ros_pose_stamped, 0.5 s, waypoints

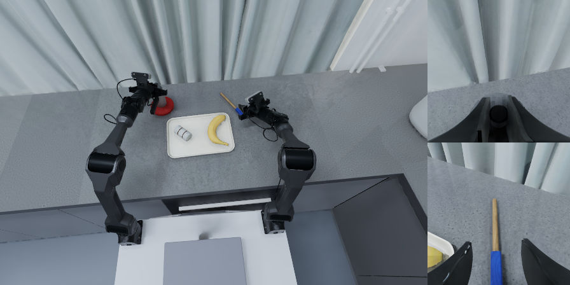R 483 -227 97, 79 46 -41, 51 -86 2, 43. L 569 178 163, 87 -17 -47, -20 -98 0, 15. Camera -178 -44 917, 50 -3 -87, -7 -100 -1
right_pose: {position: {x: 0.4829, y: -0.2272, z: 0.0969}, orientation: {x: -0.810, y: -0.225, z: -0.525, w: 0.135}}
right_gripper: {position: 0.0425}
left_pose: {position: {x: 0.5687, y: 0.1777, z: 0.1626}, orientation: {x: 0.852, y: -0.087, z: 0.513, w: 0.050}}
left_gripper: {position: 0.0153}

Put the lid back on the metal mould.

right_pose: {position: {x: 0.4828, y: -0.2271, z: 0.0969}, orientation: {x: -0.810, y: -0.226, z: -0.525, w: 0.136}}
right_gripper: {position: 0.0437}
left_pose: {position: {x: 0.5703, y: 0.1712, z: 0.1568}, orientation: {x: 0.854, y: -0.093, z: 0.510, w: 0.052}}
left_gripper: {position: 0.0000}
